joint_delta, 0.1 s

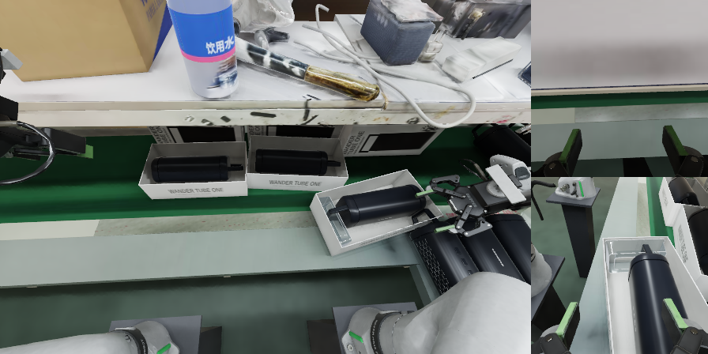R joints 43 -71 -94 -136 -17 91 -112, 271 -437 192, -8 88 -46, 99 14 10, 91. L joints 5 -63 6 -161 1 125 11, 344 357 383, 47 0 -88, 0 -100 0, 90. Camera 72 0 700, 54 -4 -84, -5 -100 2

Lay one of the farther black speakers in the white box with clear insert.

done
